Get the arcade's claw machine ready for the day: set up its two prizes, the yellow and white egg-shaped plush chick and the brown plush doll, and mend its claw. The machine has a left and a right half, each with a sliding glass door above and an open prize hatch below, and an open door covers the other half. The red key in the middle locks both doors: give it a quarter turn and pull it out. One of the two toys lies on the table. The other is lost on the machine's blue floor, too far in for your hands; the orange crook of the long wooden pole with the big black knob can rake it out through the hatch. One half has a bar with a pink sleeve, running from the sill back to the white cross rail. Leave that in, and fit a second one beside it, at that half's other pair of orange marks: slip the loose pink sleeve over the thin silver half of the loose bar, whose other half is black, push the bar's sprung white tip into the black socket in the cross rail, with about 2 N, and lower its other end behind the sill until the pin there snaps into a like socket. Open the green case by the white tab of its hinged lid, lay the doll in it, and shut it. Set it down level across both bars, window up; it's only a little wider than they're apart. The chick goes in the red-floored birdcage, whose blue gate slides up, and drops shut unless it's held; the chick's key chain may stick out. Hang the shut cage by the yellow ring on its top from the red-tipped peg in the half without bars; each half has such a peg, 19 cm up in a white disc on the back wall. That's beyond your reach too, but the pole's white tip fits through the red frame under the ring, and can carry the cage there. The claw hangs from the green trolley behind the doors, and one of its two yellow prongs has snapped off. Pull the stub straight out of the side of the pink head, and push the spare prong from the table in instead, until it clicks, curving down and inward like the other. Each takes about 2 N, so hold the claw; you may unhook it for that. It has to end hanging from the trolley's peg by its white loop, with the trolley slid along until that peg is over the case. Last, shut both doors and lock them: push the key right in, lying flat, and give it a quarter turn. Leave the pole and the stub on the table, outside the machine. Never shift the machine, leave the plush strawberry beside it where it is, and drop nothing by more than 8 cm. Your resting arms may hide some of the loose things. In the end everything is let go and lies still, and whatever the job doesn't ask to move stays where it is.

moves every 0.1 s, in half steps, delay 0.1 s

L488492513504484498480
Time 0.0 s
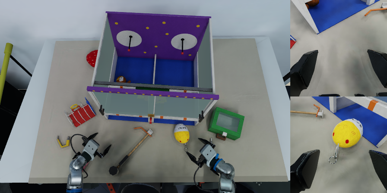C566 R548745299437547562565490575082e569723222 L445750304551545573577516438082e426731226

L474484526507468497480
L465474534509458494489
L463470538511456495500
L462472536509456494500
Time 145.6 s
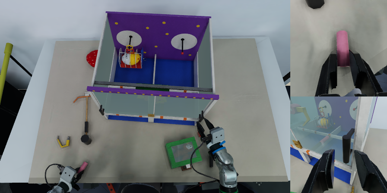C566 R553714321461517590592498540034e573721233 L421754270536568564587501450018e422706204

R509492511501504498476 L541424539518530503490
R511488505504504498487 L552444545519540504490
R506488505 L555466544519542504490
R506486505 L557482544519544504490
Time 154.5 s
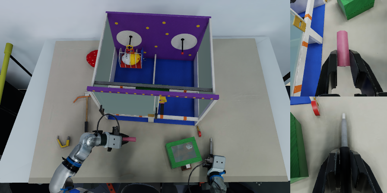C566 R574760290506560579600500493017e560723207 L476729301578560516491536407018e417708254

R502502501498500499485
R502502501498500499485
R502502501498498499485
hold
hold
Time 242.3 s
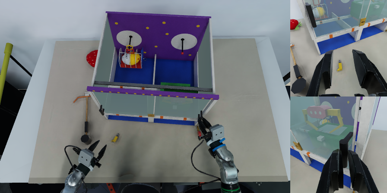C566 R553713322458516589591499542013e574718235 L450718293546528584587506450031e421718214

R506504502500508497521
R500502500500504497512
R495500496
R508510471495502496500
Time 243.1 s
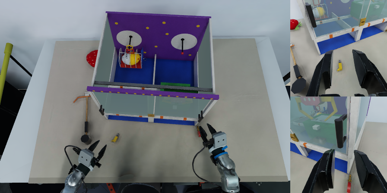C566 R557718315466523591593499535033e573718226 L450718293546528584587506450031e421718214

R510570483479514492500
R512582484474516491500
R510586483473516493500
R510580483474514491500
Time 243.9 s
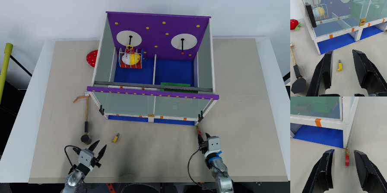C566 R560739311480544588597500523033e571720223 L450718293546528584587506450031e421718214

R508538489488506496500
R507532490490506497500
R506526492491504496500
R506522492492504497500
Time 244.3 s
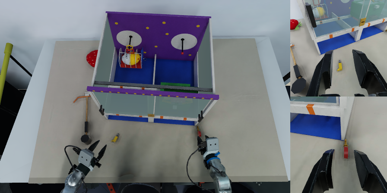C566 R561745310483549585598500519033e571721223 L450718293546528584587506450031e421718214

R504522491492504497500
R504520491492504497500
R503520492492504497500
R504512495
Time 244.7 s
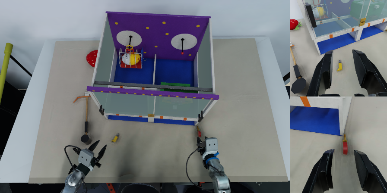C566 R562748309486553584599500517033e570722223 L450718293546528584587506450031e421718214

R504508495
R502506494
R502504494
R502504494
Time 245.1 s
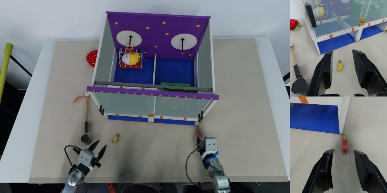C566 R562749309486554583599500516033e570722223 L450718293546528584587506450031e421718214

R502502494
R502502497
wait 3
Re514474498
Re529448501
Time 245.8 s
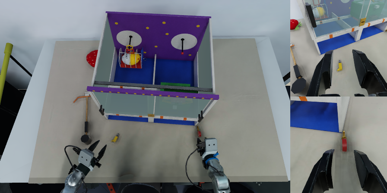C566 R562750308487555583599498516033e571721223 L450718293546528584587506450031e421718214

R496502499e534430507
Re531428515
Re528424523
R504504498e525418533
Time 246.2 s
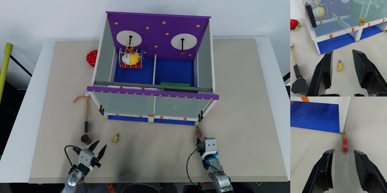C566 R561749309486554583598498518033e576711224 L450718293546528584587506450031e421718214

R508504496e520416541
R511504495e515420545
R514500498
R515504496
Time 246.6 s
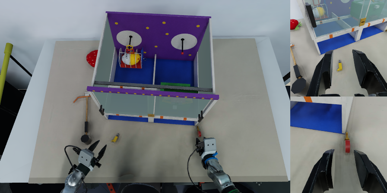C566 R560749309485554583598500518033e579701229 L450718293546528584587506450031e421718214

R515502496
R513498499
R507496500
R504498501
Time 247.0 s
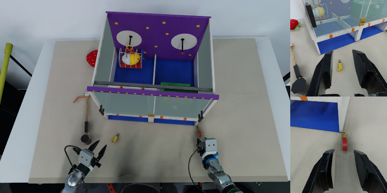C566 R562750308487555583599499516033e579698231 L450718293546528584587506450031e421718214

hold
hold
hold
hold
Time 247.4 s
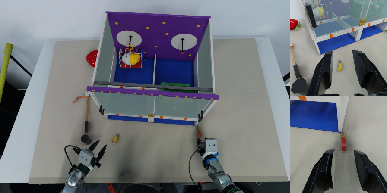C566 R562750308487554583599499516033e579698232 L450718293546528584587506450031e421718214

R498512516
R498524530497498498500
R498534533494498495500
R501540523490498493500
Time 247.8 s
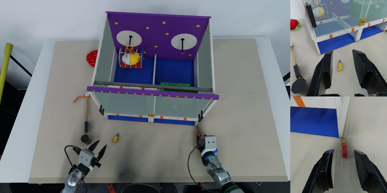C566 R562750313487553584599499516033e579702233 L450718293546528584587506450031e421718214

R500536520492498497500
R500530520495498496500
R502520511497498498467
R500512503498498496467
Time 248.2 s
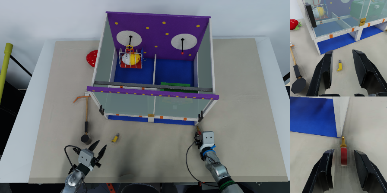C566 R562756317488556582599499516026e578708237 L450718293546528584587506450031e421718214

R498504499500498497481
R497502500501498498493
R496500499500498500493
R496500499500498500493
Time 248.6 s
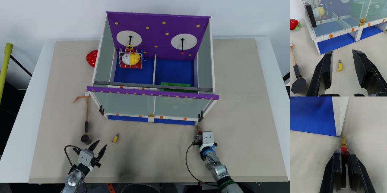C566 R562757317488556582599498516008e578709237 L450718293546528584587506450031e421718214

hold
hold
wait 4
R494472491500500503493
R490442483499502504493
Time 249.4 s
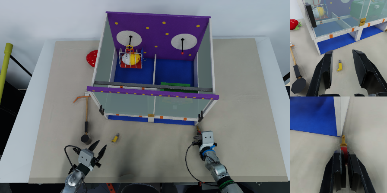C566 R561757317487557581599498517008e578708237 L450718293546528584587506450031e421718214

R464432489503506520493
R437436502509508536493
R445460505508508533493
R446466503505508533493
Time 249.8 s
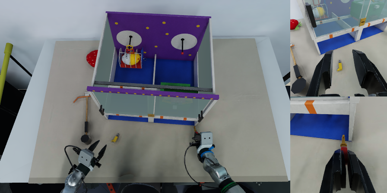C566 R555748314482555582598508516008e579703235 L450718293546528584587506450031e421718214

R439466503506510536493
R450472504505508531493
R450468504505508531493
R442466505504510535493
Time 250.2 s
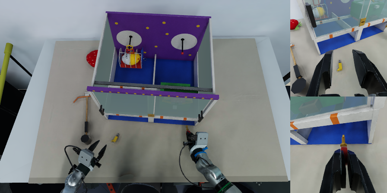C566 R545743314476549584596526512008e578707235 L450718293546528584587506450031e421718214

R449472503505508531493
R447474499503508530493
R440474498503508534493
R447476501503506530493
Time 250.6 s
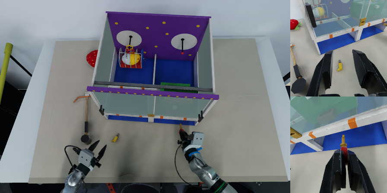C566 R535738315472541587590543509008e576714237 L450718293546528584587506450031e421718214

R448480500502506531493
R443478501503508537493
R432474503505508545493
R439478503503508544493
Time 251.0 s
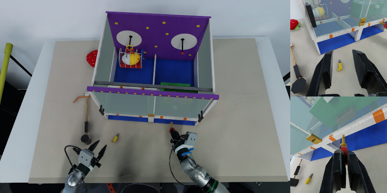C566 R524734316467533588578562506008e571723239 L450718293546528584587506450031e421718214

R448486504503506544493
R449490505503506544493e443554501
R453494508503506544493e441548497
R454496509502506546492
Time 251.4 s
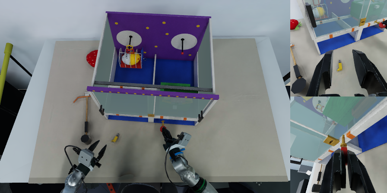C566 R514731317463522590558581504008e562733241 L450718293546528584587506450031e421718214

R457500508500504544492
R457502508500504544492
R470502503502502528492
R472504502500502527492
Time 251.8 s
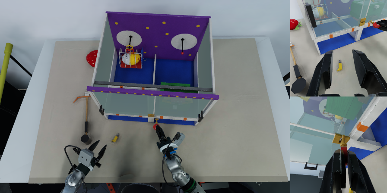C566 R508731319462511592535593503008e552739240 L450718293546528584587506450031e421718214

R470502501500500527492
R466500500501500530492
R474500499500498520492
R477500498500498517492
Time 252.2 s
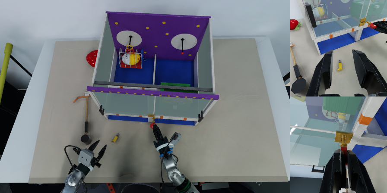C566 R504731320463505593522598504008e547741240 L450718293546528584587506450031e421718214

R475500497499498519492
R472498497499498522492
R471500499499498522492
R471500499499498522492
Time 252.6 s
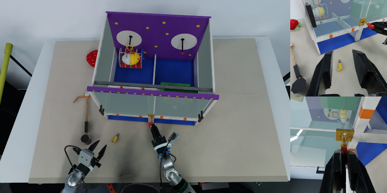C566 R502731321464501593512599504008e544742239 L450718293546528584587506450031e421718214

R476500495498498516492
R482498494499496509492
R484498491499496504492
R486498492
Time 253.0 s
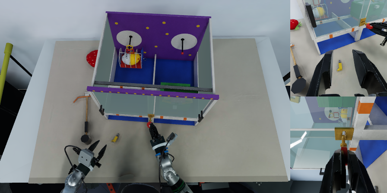C566 R501731322465499594506600503008e541743239 L450718293546528584587506450031e421718214

R486496492
R485496494
R487496493
R492496497
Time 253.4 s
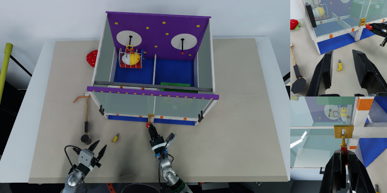C566 R500731321464499593505600503008e541743239 L450718293546528584587506450031e421718214

R497496498
hold
hold
hold
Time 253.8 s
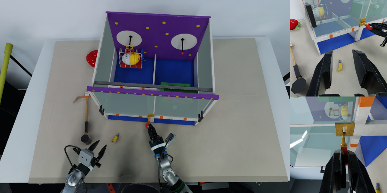C566 R499731321463498593504600503008e541743239 L450718293546528584587506450031e421718214

hold
R504502501
R508504503
R510504503500500503492
R515504503
R510506503
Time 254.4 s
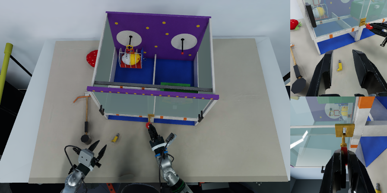C566 R500731321463498593503600504008e542743239 L450718293546528584587506450031e421718214

R506504502
R504504501
R504504501
R504504501
R504504501
hold
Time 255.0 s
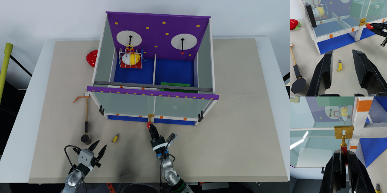C566 R501731321463498593502600504008e542742239 L450718293546528584587506450031e421718214

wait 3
R501500506
R501500508
R501500513
R499498512
R501498513
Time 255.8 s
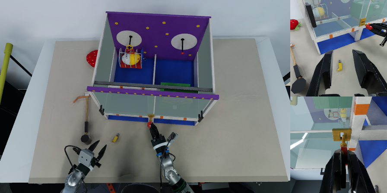C566 R501732322464498593503600503008e542742239 L450718293546528584587506450031e421718214

R501498513
R501498513e484502501
R501500513e483504500
R501500508
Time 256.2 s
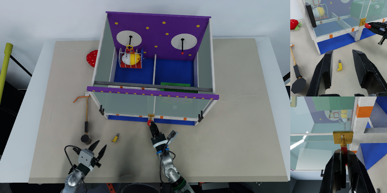C566 R501731324464498593502600503008e542742241 L450718293546528584587506450031e421718214

R499500504
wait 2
R500500507
R500500510
R499502514
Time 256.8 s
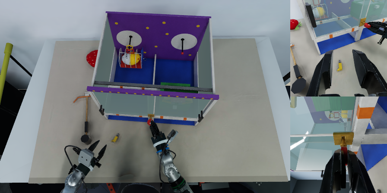C566 R501731325463497593502600504008e540743241 L450718293546528584587506450031e421718214

R502502518500500497492
R502500521
R501498523e483500513
R500500510e484502501
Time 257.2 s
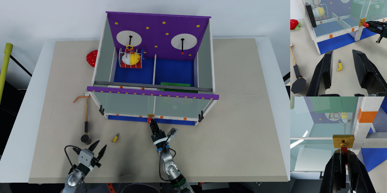C566 R501732327463497593503600504008e540743242 L450718293546528584587506450031e421718214

R501500508
R499500504
R499500502
hold
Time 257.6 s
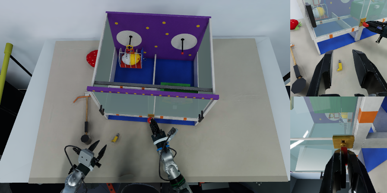C566 R501732327462497593503600504008e539743242 L450718293546528584587506450031e421718214

hold
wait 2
R500500503497502480492
R500500503496502465492
R500498503495502455492
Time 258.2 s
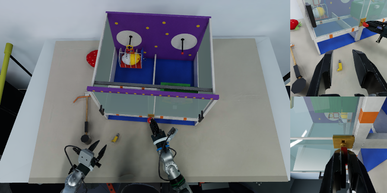C566 R501732327462500593508600504008e539743242 L450718293546528584587506450031e421718214

R500500503495504452492
R500500503495504452492
R500500503495504452492
R500500503496502450492
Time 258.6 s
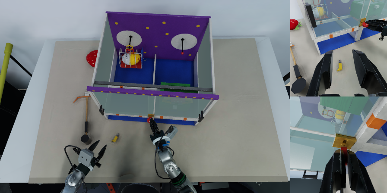C566 R501732327465512593535594501008e541742246 L450718293546528584587506450031e421718214

R500502503496502450492
R500502503496502450492
R502502504496502450492
R500502503496500450492
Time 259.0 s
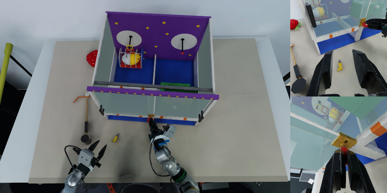C566 R501732327470523593560580499008e543740252 L450718293546528584587506450031e421718214

R500502503496500450492
R500502503496502450492
R500502503496502450492
R502502504496502450492
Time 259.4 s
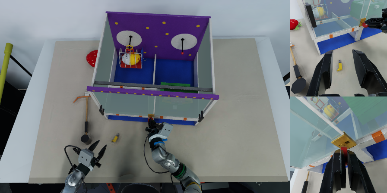C566 R501732327478533592580560497008e544737258 L450718293546528584587506450031e421718214

R502502504496500450492
R502504504496500450492
R500504503498502452492
R502502504498502452492
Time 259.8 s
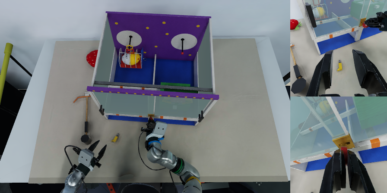C566 R502731327489539591594534497008e543733265 L450718293546528584587506450031e421718214

R505502504496502450493
R503504502495502452492
R505502504495502452492e473486520
R505502504496502468492e479494509
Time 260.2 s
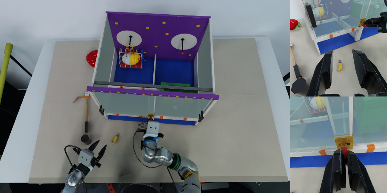C566 R502731327501542591600506497008e540730270 L450718293546528584587506450031e421718214

R505502504497502483492
R505502504
R505502504
R505502504
